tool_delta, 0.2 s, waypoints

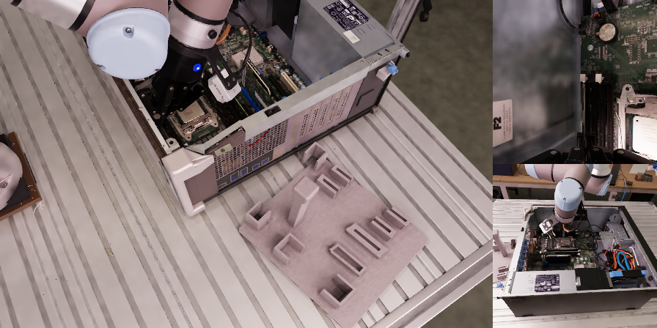R -149 559 364, -40 87 -29, 74 50 45, 3. Camera 617, 0 89 45, 100 -1 0

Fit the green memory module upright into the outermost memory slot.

R500501502500500500497
